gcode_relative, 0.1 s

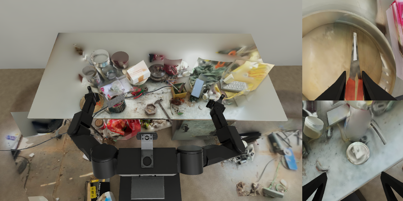R 448 -532 102, 37 -23 -90, -56 -83 -2, 84. L 560 458 51, 32 11 -94, 35 -94 1, 24. Camera -106 -18 1293, 47 0 -88, -2 -100 0

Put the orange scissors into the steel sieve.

T1 G91 G1 X1.6 Y-1.1 Z-3.8 A0.0 B0.0 C0.0 S85.3
T2 G91 G1 X0.5 Y0.1 Z-3.7 A0.0 B0.0 C0.0 S0.0
